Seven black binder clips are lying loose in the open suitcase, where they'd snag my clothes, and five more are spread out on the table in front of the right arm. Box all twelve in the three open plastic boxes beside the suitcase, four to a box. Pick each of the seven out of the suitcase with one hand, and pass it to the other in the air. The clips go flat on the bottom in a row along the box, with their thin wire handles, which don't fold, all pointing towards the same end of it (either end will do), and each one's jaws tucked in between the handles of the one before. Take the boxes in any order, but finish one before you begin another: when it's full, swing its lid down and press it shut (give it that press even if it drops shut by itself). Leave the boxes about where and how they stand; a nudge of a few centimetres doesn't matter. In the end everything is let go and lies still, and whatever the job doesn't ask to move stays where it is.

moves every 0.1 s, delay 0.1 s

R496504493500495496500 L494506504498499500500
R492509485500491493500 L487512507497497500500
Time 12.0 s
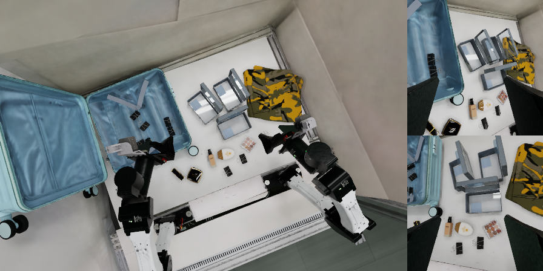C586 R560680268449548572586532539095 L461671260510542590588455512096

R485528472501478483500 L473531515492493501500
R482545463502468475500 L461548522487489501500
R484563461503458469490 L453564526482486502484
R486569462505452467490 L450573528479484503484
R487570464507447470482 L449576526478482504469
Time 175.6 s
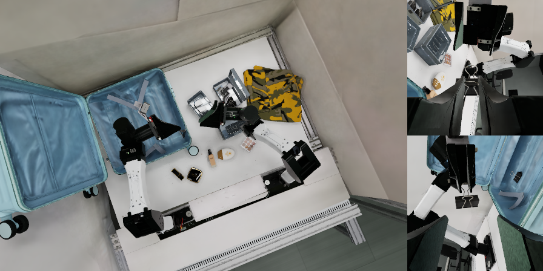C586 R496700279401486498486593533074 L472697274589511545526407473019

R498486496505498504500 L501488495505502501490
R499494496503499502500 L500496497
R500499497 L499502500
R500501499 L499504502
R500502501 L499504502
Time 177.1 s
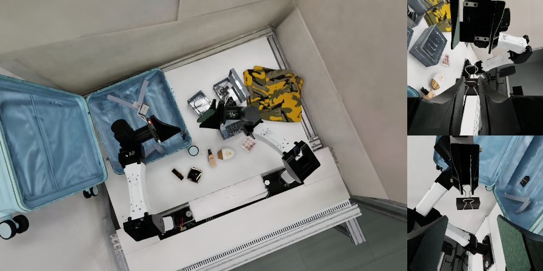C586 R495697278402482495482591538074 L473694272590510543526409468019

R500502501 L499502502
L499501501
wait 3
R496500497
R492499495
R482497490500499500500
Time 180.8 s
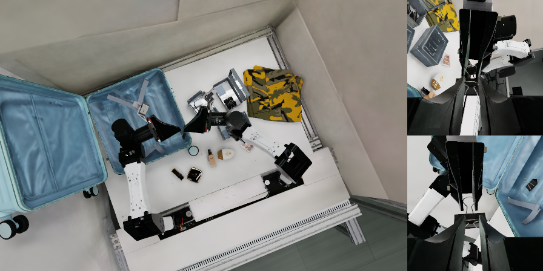C586 R481696272402483495482591537020 L473694273589510544526409468019

L499500500500500500521
R503499500 L495499499500500500519
R505499503 L491498499
R514503512500505497490 L477498496499496502500
R523507521501509495490 L463499494497492504500
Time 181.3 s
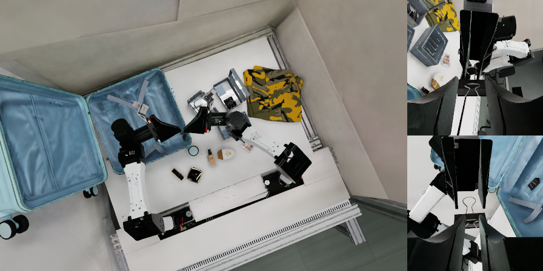C586 R481695271402482492480591538020 L472693273589511544527409468039

R537518542504520486490 L444511488490479511500
R549526558508529478490 L433523483484469517500
R554529568514535468490 L430536479478459523500
R554534573518537460490 L431539474475455527500
R552547571518534450490 L435544473474452529500
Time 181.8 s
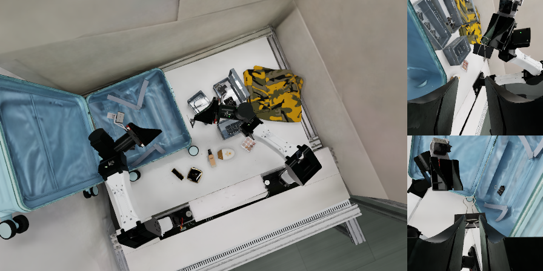C586 R494702289402502519511587547020 L448697269563533570550413496039

R551554571517531442490 L433549476473451531500
R554558568515525436490 L431555478472449531500
R558564565513521431490 L427557479471447532500
R561580563508514427490 L424559477472446533500
R568592557503510423490 L424558476473447536500
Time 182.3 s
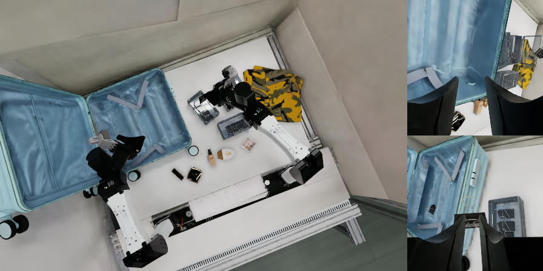C586 R502712316428545552569550552020 L426713261500569573563443553039

R569589546499505428490 L427558477475449538500
R569577536497502435490 L427556479478450540500
R559552518496500452490 L437551485482458535500
R548529507497500467490 L448548487486465529500
R538511498497500479490 L464529490492477520500
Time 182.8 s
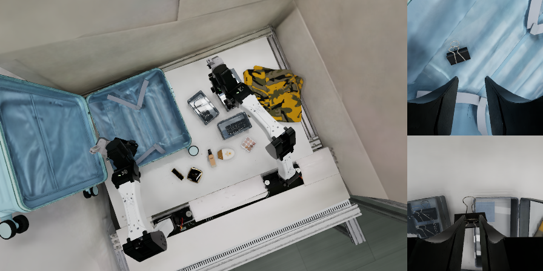C586 R515739332469579553586500550020 L407734256445575537542486590039

R528500498499501487490 L477511493497485514500
R522497501500502491490 L487501497500491509500
R520500501499502492490 L492501498500494507500
R519500500499502493490 L496503498500496505500
R518500500499502493490 L497504499500497504500
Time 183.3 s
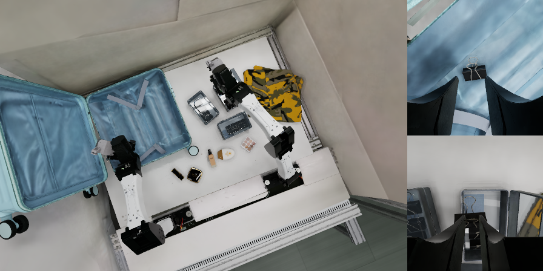C586 R518738331474581553586494551020 L402736255434569529533492594039

R516501500499502494490 L499506498499498503500
R512501500499502496490 L500506498
R506499499 L500505498
L500504499
R498498500 L500503499
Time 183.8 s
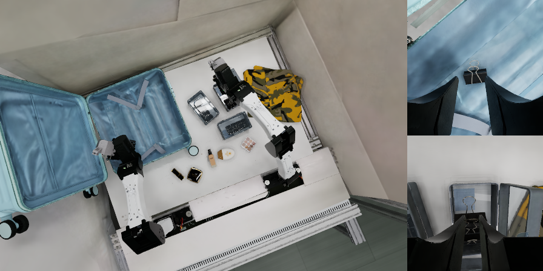C586 R523739331480583552586490549020 L401737255431567528531493595039

R497497500 L501503499
R497497500
R497497500
R498498500
R498499499
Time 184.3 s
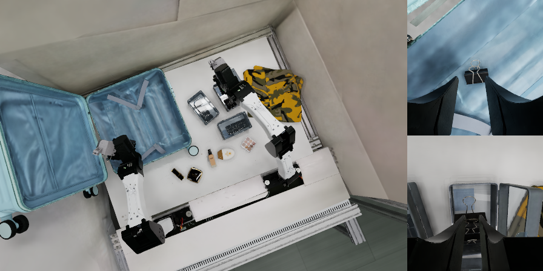C586 R523738331480583553586490549020 L401738255431567527531493595039

R498499499
R498499499
R498499499
R499503500 L500504502
R500507501502500501490 L499509503
R501517500 L497520505
R504527499 L495528507
R504526497 L493530508
R502517499503500501490 L491527509
R501508500503500502490 L491518508
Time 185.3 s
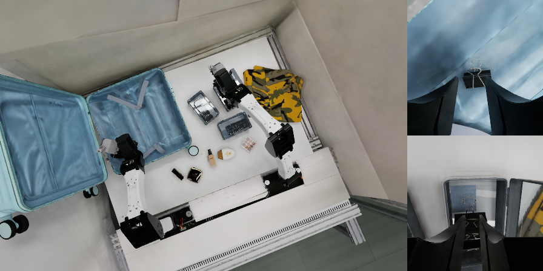C586 R525752329482585549586489550020 L401748256432569525531496595039

R500504500502500501490 L491512507503500502500
R502504498500500500490 L493505506
R504506495498500499490 L494502504
R504507494497500498490 L494499502
R505508493497500498490 L495499500
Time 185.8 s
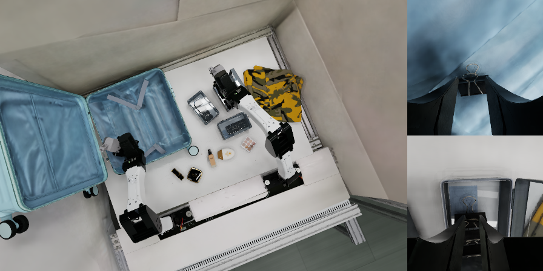C586 R524754329482585550586489550020 L400751258431567527531493595039

R505508493497500498490 L496500499
R505507493497500498490 L496500499
R505507494497500498490 L496500499
R505507494497500498490 L497500499
R505507494497500498490 L497500499
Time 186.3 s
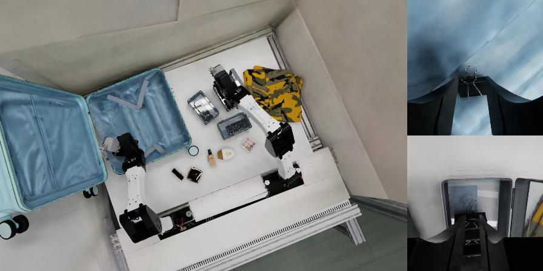C586 R525754329482585550586489550020 L399751258431567527531494595039

R504507494497500498490
R504507494497500498490
R503506495497500498490
R503506496
R502505497
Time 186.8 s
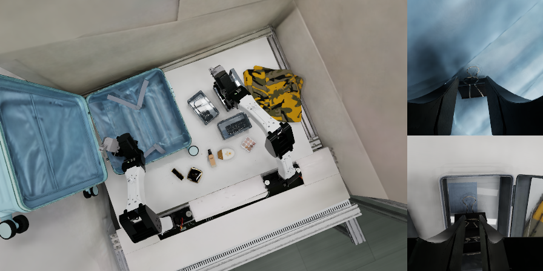C586 R526754328483586548586489550020 L399751258431567527531494595039

R500504499
R500504500
R500504500
R500503500
R500503500
R500503500
R499503500
R499503500
R499501500
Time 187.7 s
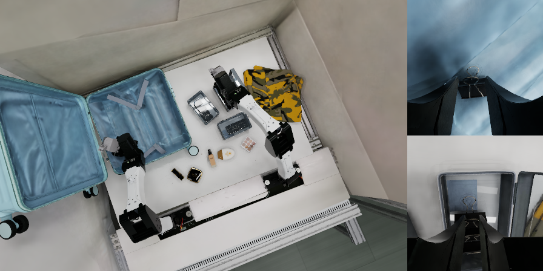C586 R526755328484587547586489550020 L399751258431567527532494595039

hold
hold
R499500501501500500516 L500500500500500500468
R499500501501500500516 L500500501500500500468
R499500501500500500514 L500500501500500500476
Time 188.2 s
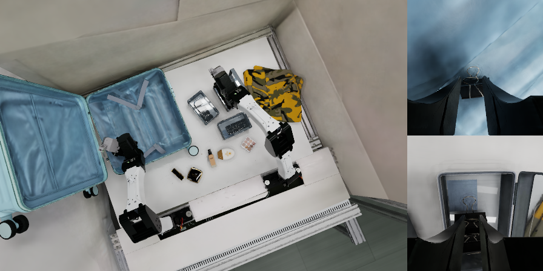C586 R526755328484587547586489550034 L399751258431567527531494595022

R499499501 L501500501500501499486
R498493501502500501500 L502498501500501500486
R497487502503500502500 L502497501500501500486
R495474503505500504500 L502487501
R494462503507500506500 L502477501
R489452501507501511500 L507464512505502497490
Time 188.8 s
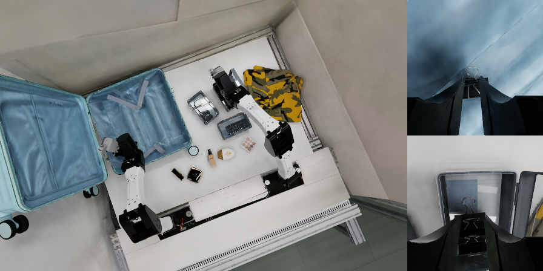C586 R526756328484587547586489550035 L399751258431567527531494595022

R484443498507501516500 L512451522512503494490
R476436492504503524500 L524446543526506487490
R470434487501504531500 L534445558537509481490
R463433481496505539511 L544445569546513474490
R459434476491505545511 L551443578552517469490
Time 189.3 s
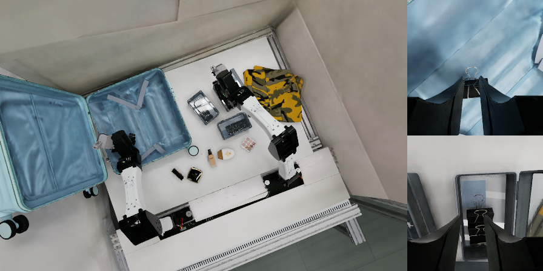C586 R520745325469583547588506547037 L404741270443568545533469589021

R454429472484503551519 L559434578555522466490
R451423470479502557512 L563425574556525465490
R450417469473498559520 L570421558553531464490
R449414465468495559513 L575422543549536463490
R444410460463488555515 L581429520543543464490
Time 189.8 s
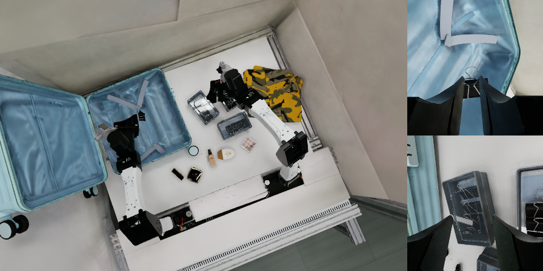C586 R505729315429564529570564532067 L422721292484543589526415546021

R442409454460482552507 L584433503538548465490
R439416448459476545505 L585444480531553469490
R435425446459471539500 L585451464527557474490
R444445449466472529500 L575465457521551481490
R455458452473475521500 L564475457516545488490
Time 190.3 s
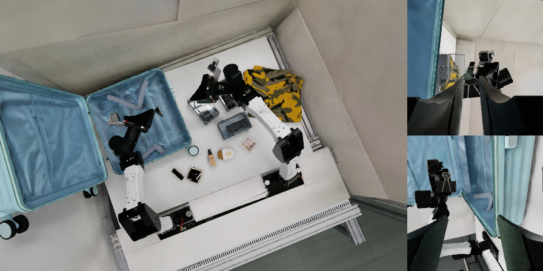C586 R483708302404525491525597500074 L447706291543504590502400504021

R477466466484483513500 L545484466511531494490
R491466482493490510500 L530488476507520497490
R500468493499494508500 L521491484504512499490
R502472497502496507500 L516495489502508499490
R502476498503497506500 L513499492501505499490
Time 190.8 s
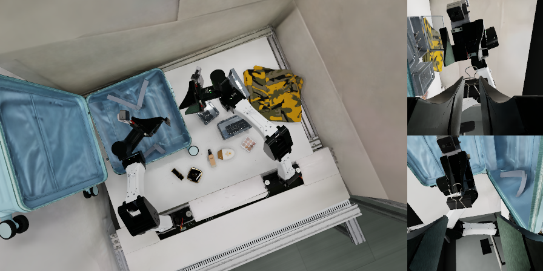C586 R477705294404515475519597486074 L454702284562494578497400495021

R502479499503497505500 L512500493501504500490
R502482499503498504500 L510500495500503500490
R502487500503499503500 L507499497
R502495500 L503497498
R502498501 L500497499
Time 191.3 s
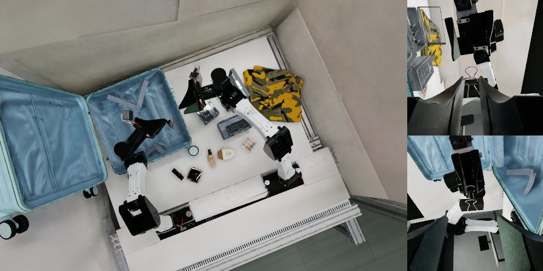C586 R477700293404511473515598489074 L457702282565494575496400495021

R502498501 L499497499
R502499501 L499496500
L499496500
L499496500
L499496500
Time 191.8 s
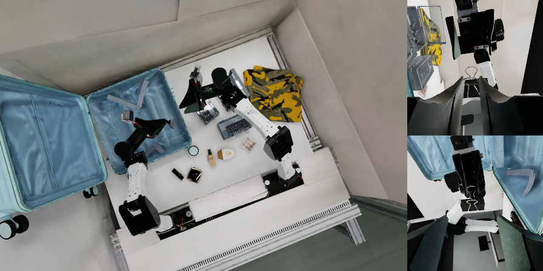C586 R477700294404511473515598489074 L457702282565494575496400495021

L499496500
L499496500
L499497500
hold
hold
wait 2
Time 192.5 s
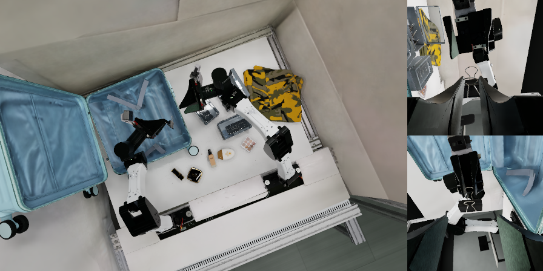C586 R477700294404511473515598489074 L457701282566493575496400495021

R500498499
R500497499
R500498500
hold
hold
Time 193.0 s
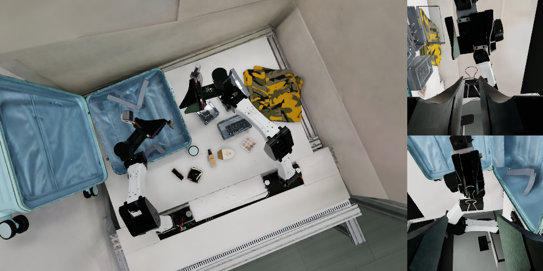C586 R478699293404511473514598490074 L457702282565494575496400495021

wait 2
R495501497500499501500
R491501493500499502500
R483500486501498504500
R475499480502498506500
R470499476502497506500
R468500475501497505500
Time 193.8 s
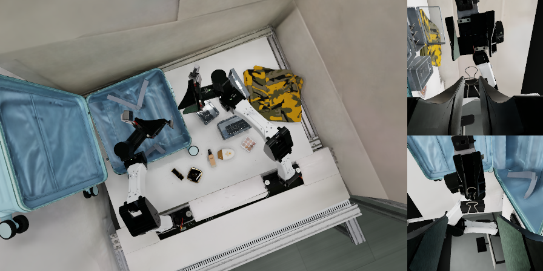C586 R474699290404508473511599493074 L457702282565494576496400495021

R473503481500498503500
R477506488
R482508495
R485509498
R488509500
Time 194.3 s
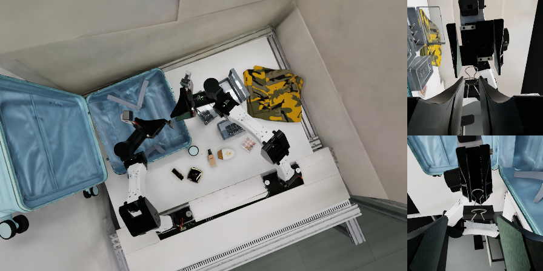C586 R468697284404507472509599494074 L457702282565494576496400495021

R489509500
R489509500
R490509499
R490509499
R491509499
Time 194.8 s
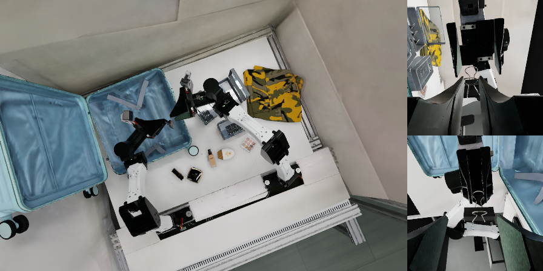C586 R467697284404506472508600494074 L457702282565494576496400495021

R493509500
R496506501
R499501502
R501497501
R501496501
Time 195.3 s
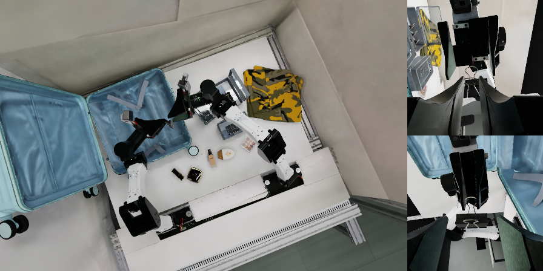C586 R465700284404506471509599492074 L457702282565494576496400495021

R501498501
R501498500
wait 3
R501499500500500500460
R501499500500500500460
R501499500500500500460
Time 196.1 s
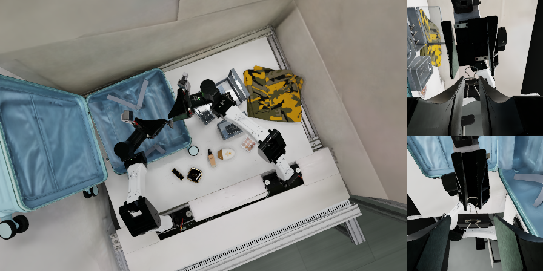C586 R465700284404506471508599493036 L457702282565494576496400495021

R501499499500500500472
R501499499500500500476
R501498499500500501487
R501499499500500501489 L500502500
R501498499500500501489 L500502500
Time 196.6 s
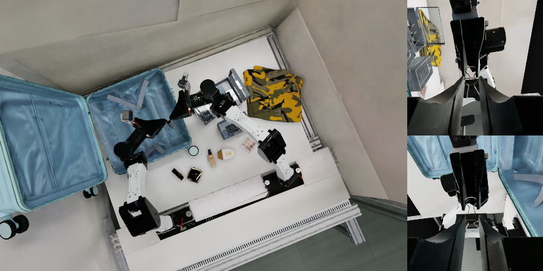C586 R465700284404506472509599493019 L457701282565493576496400494021

R501499499500500501489 L500502500
L500502499
L500502499500500500520
R501499499 L500502499500501500520
R503498500 L497502497499501500518
R505499502 L493503495
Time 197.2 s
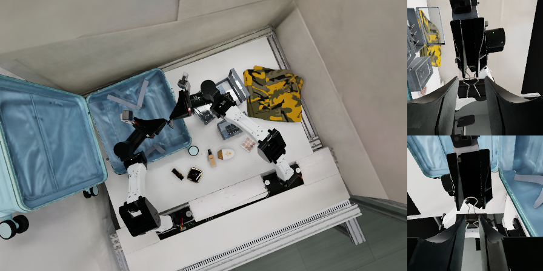C586 R465700284404505472507599493019 L457701282565493576496400494039

R515501511503503499490 L484500483501496504500
R525502520507506499490 L474496472502492508500
R543510538519515496490 L471490454504483519500
R556512555531524494490 L474481442506476529500
R562518564542530489490 L482480438504474540500
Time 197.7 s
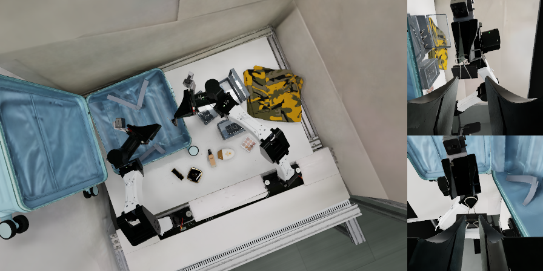C586 R474706291402511481511599499019 L448699272555498583509401492039

R562523566549532483490 L486487443499474545500
R557532563551530474490 L485505449490476548500
R555542561551529466490 L482525452480477547500
R556549561548526458490 L479532452472481549500
R561552562545524452490 L479526448469485552500
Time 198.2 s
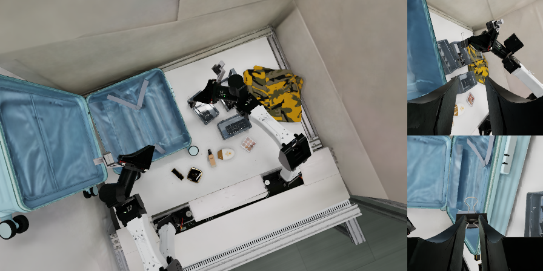C586 R492714311409531529541581542019 L446687251523518596565424499039

R566552564541521447490 L482522441465491555500
R571552564537518444490 L485522435461497555500
R567546557530515447490 L488525437461501549500
R560541552524511452490 L487527440462503542500
R544533540515508464490 L489527454470502529500
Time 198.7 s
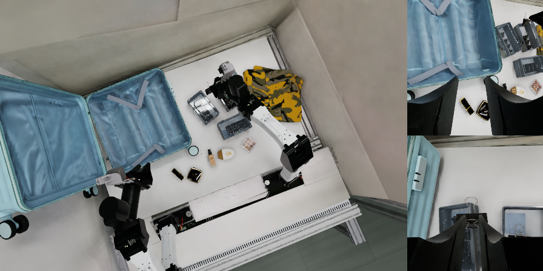C586 R511729329442552563581526553019 L442686233493553584596480521039

R532527529509505474490 L492521468479502518500
R522520518504503483490 L494513481488501510500
R515512513502502489490 L497506490494500505500
R510510511501501492490 L500501496497500502500
R509510510500501494490 L501499499
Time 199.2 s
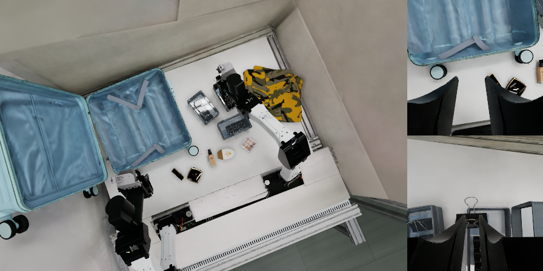C586 R517734334454556569585507552019 L439692225484566573598499522039

R508509509499501494490 L502499500
R507509509499502495490 L503498501
R507509508499502495490 L503499502
R505509504499501496490 L502499502
R503507501
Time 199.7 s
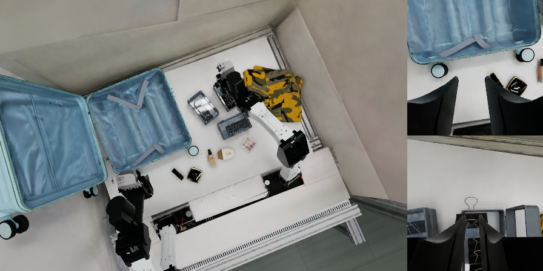C586 R519736336457558569586503551019 L440691225484566573598500521039

hold
R499498500
R498496501
R499497500
R499497500
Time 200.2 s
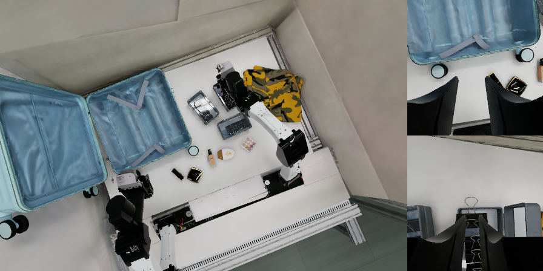C586 R519737336458559569586502551019 L440691225484567573598500521039

R499498500
R499498500
R499498500
R499498500
R499498500
R501501500501501501490
R503505501502501500490
R506513499504502501490
R509522496506502501490
R511528491505502500490
R509519491506501501490
R506502494507501503490
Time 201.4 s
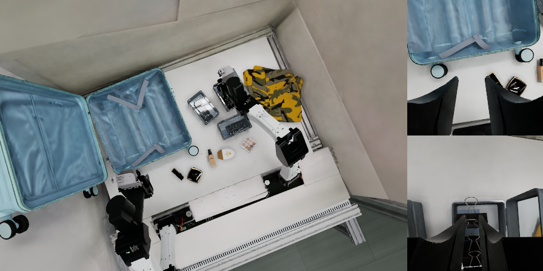C586 R522748334460559570587500549019 L440691225484567573598500521039

R504494494507500503490
R504491492505500502490
R505492491504500501490
R503491492503500501490
R502490493
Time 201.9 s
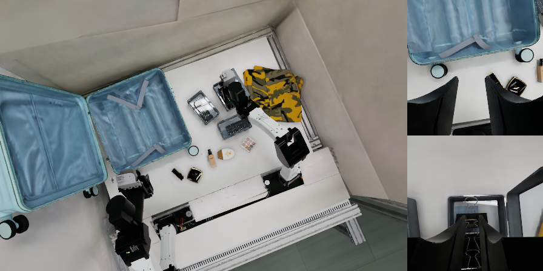C586 R523750333459556572587500549019 L440691225484567573598500521039

R501487495503500501490
R500486496503499501490
R500487495
R501487495
R500488496
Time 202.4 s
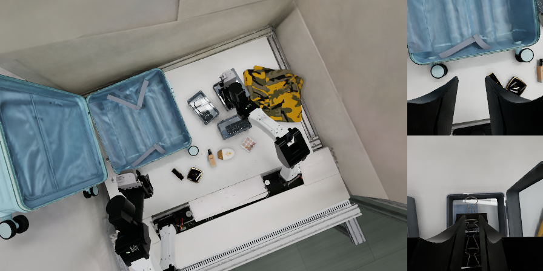C586 R524749332459555573587500549019 L440691225484567573598500521039

R499491497
R498497499
R500503498
R501506498
R501506499
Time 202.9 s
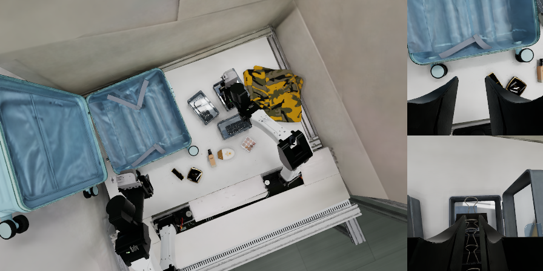C586 R524746332458553574587500549019 L440691225484567573598500521039

R500504499
R500504500
R500504500
R500503500
R500503500
R500503500
R500504499
R500505498
R500508497
R500511495499501498490
R500515495498500498490
R499517496498500498490
R498518497497500498490
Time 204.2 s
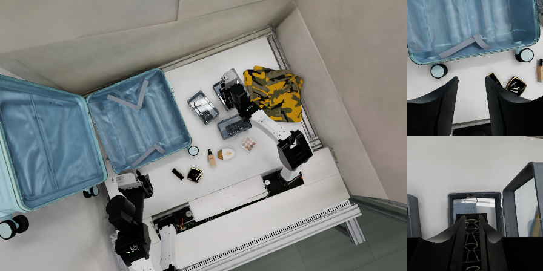C586 R524747331459553574587499549019 L440691225484567573598500521039

R498520498496500497490
R498520498496500497490
R498520498495500497490
R497517499493500496490
R496514501490500494490
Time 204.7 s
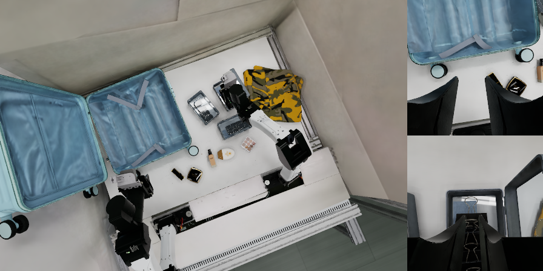C586 R525750331460556573587499549019 L440691225484567573598500521039

R495513503487500493490
R495514503485500492490
R498517499483500491490
R500522496481500489490
R501524495479500489490
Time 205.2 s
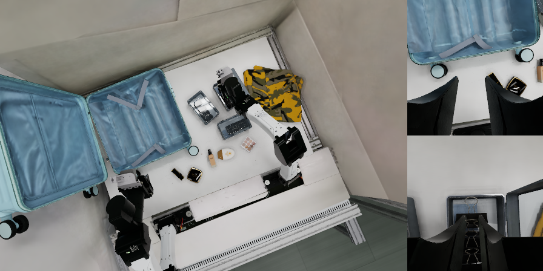C586 R522749334465566566587497549019 L440691225484567573598500521039

R500524494479500489490
R501522494479500490490
R501521493479500490490
R502519492481500492490
R503517491483500493490
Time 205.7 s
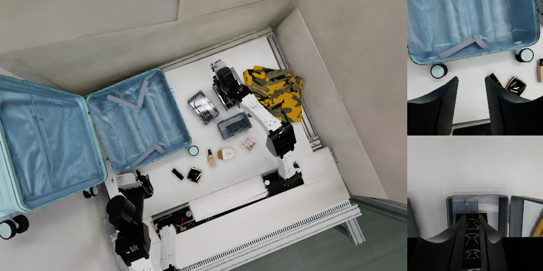C586 R520751337473579554587495550019 L440691225485567573598500521039

R506517489487501495490
R506515489489501497490
R506514491492501498490
R504512494493501499490
R503511496494501500490
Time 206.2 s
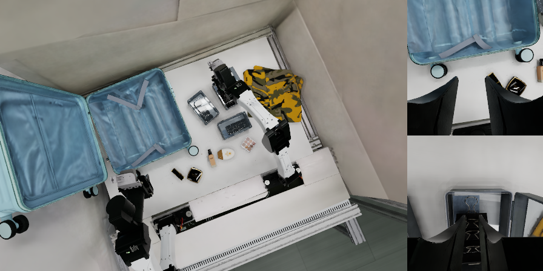C586 R521752335476584549586496551019 L440691225485567573598499521039

R503511496495501500490
R504510496496501500490
R504507497497501499490
R503505498
R502504499
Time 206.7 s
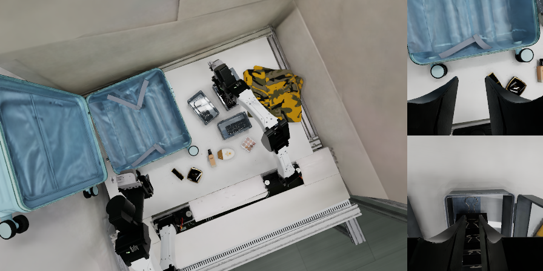C586 R521755334476586545586498550019 L440691225485567573598499521039

hold
hold
hold
hold
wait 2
R500501500500500500517
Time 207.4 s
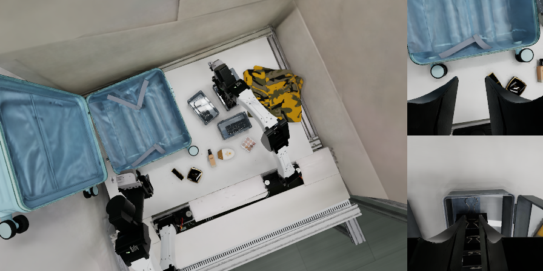C586 R521755334476586545586498550019 L440691225485567573598499521039

R500501500500500500517
R500501500500500500515
R498496502
R497491503
R496486503503500502500
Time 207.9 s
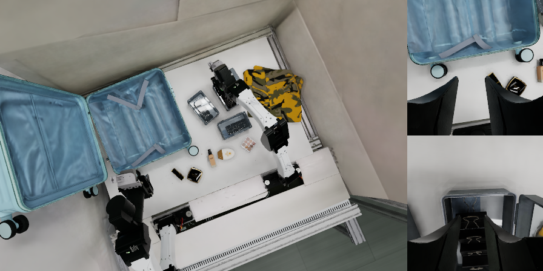C586 R522756334477587544586498550035 L440691225485567573598499521039

R493474503505500504500
R491462503507499506500
R488446500510499508500
R485431497513499510500
R490409490516499512490
R497394485518499514490
